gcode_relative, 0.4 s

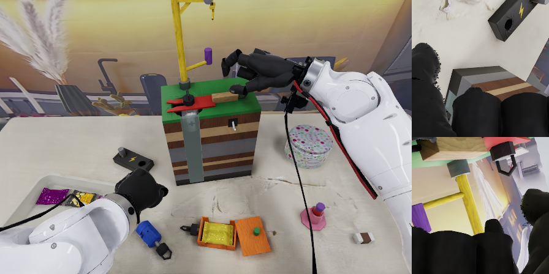R 545 -57 353, -13 89 -44, -87 -31 -38, 27, tips -32 -125 206, -19 -152 203, -30 -119 117, -5 -123 123, 0 -119 94. L 379 158 148, 28 19 -94, 88 -45 17, 37, tips -11 116 221, -3 157 210, -11 112 130, -3 124 111, 16 121 105. Camera 71 -10 673, 69 2 -72, -2 -100 -4

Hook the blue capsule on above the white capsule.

T1 G91 G1 X-0.2 Y0.1 Z-0.5 A0.2 B-0.1 C0.2 S29.8
T2 G91 G1 X-66.4 Y-39.1 Z-66.4 A16.1 B-1.7 C-13.4 S39.5
